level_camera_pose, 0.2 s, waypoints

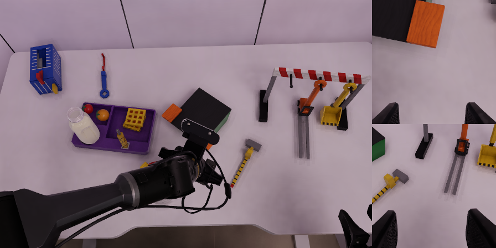R 289 592 106, -14 50 85, 99 4 14, 46. L 4 715 252, 18 88 43, 89 4 -46, 43. Camera 850, -3 90 44, 100 3 0
R572648276486550585599504514046 L501679313518588543589504454043

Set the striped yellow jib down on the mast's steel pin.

R572648276486550585599503514046 L508681316522587544588502453044
